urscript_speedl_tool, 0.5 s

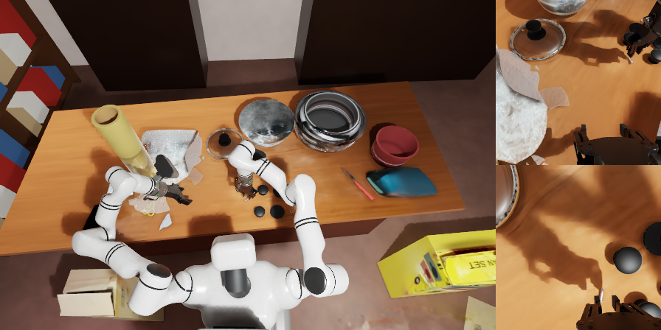R -27 1058 485, 1 100 0, 88 -1 -48, 24. L -274 1000 461, 35 90 25, 60 0 -80, 61. Camera 1102, -2 86 51, 100 2 0

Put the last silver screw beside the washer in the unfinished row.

speedl(in_tool([-0.019, -0.002, 0.027, 0.02, 0.00, 0.34]), a=5) # right
rq_move(155) # right
speedl(in_tool([0.000, 0.000, 0.000, 0.00, 0.00, 0.00]), a=5) # left
rq_move(1) # left
